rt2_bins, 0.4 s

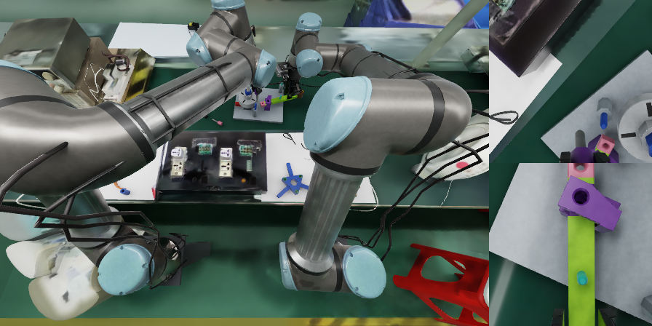R 708 -201 73, -1 0 -100, 94 33 -1, 30. L 612 -44 201, 1 -30 -95, 74 64 -19, 21. Camera 76 1 753, 38 0 -93, 1 -100 0

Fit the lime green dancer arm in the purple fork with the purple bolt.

0 127 128 143 128 128 128 169 128 128 128 128 128 128 255
